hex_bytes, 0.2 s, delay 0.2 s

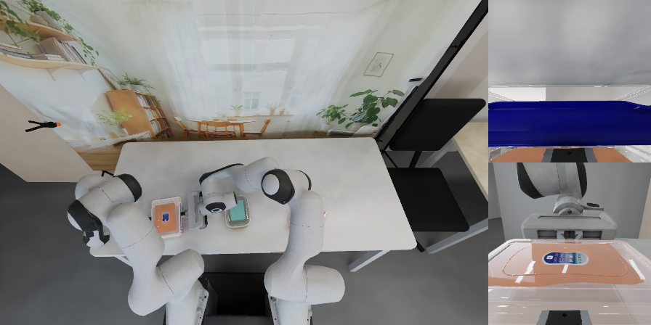R -316 1188 502, -93 33 -15, -17 -1 99, 0. L -482 1196 479, 94 30 17, -17 0 98, 0. Camera 1255, -1 82 57, 100 1 0

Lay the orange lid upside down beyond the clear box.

7C67FB75D800800800FFF8327FB758800800800FFF
